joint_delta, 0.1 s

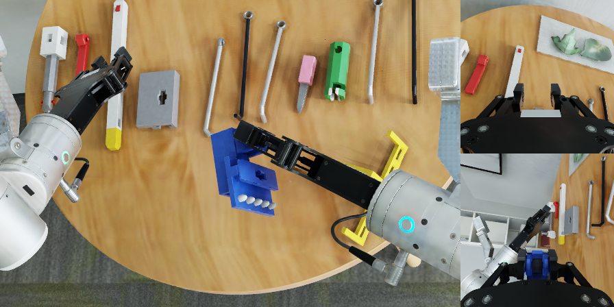R joints 24 32 -37 -76 102 37 16, 499 -41 139, 46 87 -18, 10 -25 -96, 24. L joints -28 23 43 -75 -66 10 36, 612 168 72, 83 -3 -56, 17 -94 29, 28. Camera 309 -208 715, 28 31 -91, 10 -95 -29

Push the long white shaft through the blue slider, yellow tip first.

R500500500500500500500476 L443480531588527539484499
